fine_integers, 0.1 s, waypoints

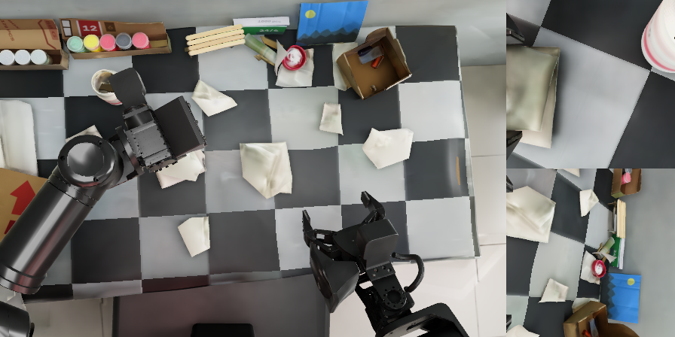R 243 -214 143, 78 17 -61, 19 -98 -3, 105. L 368 84 21, -1 0 -100, 33 -94 -1, 84. Camera 301 -29 872, 1 -7 -100, -10 -99 7
24330,-21391,14282,-27135,-2422,-13359,10460,36751,8361,2109,-30917,-5263,82,8447

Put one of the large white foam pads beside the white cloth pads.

24330,-21391,14282,-27135,-2422,-13359,10460,36963,8002,1831,-30946,-5046,-57,7444
